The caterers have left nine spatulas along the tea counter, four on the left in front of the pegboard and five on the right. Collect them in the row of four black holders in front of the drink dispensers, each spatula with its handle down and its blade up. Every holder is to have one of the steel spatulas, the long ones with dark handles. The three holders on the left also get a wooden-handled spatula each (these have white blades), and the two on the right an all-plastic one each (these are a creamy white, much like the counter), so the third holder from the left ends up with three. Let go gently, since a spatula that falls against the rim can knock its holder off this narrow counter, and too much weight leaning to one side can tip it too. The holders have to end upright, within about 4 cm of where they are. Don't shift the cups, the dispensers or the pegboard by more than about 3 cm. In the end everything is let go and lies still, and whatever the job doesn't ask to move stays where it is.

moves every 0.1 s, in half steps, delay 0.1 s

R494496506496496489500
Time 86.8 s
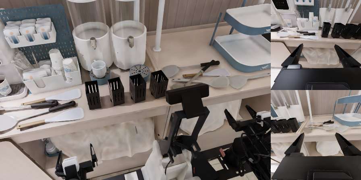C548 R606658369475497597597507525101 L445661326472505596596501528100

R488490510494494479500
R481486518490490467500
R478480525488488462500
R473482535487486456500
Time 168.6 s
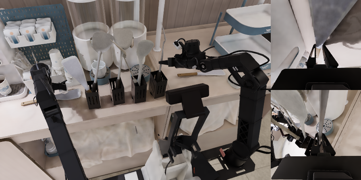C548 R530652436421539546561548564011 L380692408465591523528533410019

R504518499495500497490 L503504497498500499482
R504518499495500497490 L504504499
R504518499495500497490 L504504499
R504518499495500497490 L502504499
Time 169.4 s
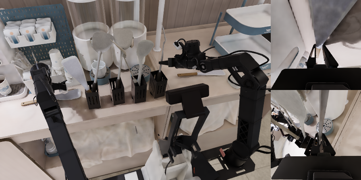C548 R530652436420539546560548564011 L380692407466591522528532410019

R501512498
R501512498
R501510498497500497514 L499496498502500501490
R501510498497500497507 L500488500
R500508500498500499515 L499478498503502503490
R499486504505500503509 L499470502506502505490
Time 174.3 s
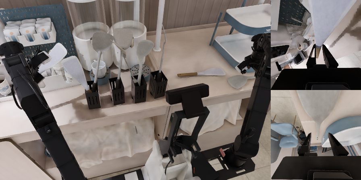C548 R665678446532593518470491595054 L390639401477572565573557463019

R498536501489500504494 L582402527542492485490
R498532501490500503500 L589398531545490482490
R501530502492500502495 L602406534544490478490
R502528501494500502500 L611416535543492476490
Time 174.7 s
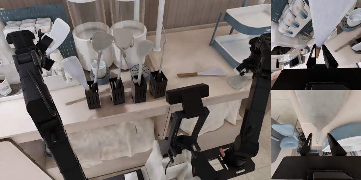C548 R665684446530595512470497595048 L406619407478552582583554488019

R502524501 L626446535539494469490
R502522501 L636470534536496466490
R502520499 L644502519528500462490
R503518497 L647522503521502458490
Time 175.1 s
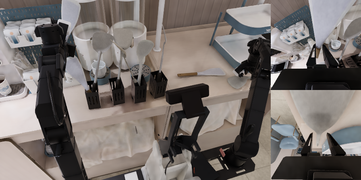C548 R665688447529595511470498595045 L430608414482531593594534507019

R501512498 L642540478514502456490
R501508498 L637544462512504457490
R500504500498500501494 L618546456509506460490
R499502498498500501494 L602548458506506465490
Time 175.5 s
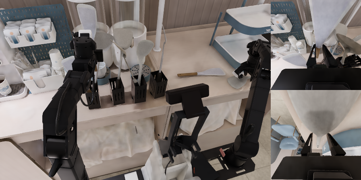C548 R666690447529595511470499595044 L457614410491524597600500509019

R500502500500500500460 L577544466504504472490
R499504498498500501460 L565538472504506478490
R499504498498500501475 L535522483501502489490
R499502498498500501480 L510508493
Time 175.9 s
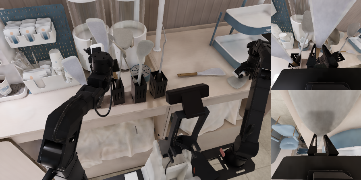C548 R666690447529595510470499595021 L472621404499521598598481505019

R500502500500500500480
R500502500500500500480
hold
hold
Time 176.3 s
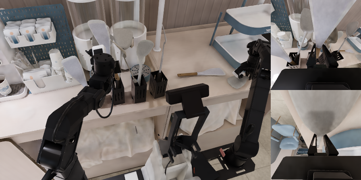C548 R666690447529595510470499595021 L473621404499521598598480505019

R502480499501500498490 L499510502
R502460499503500497490 L499518504499500498490
R487428500514502498490 L497528505
R473404502527506498490 L497534505496500499490
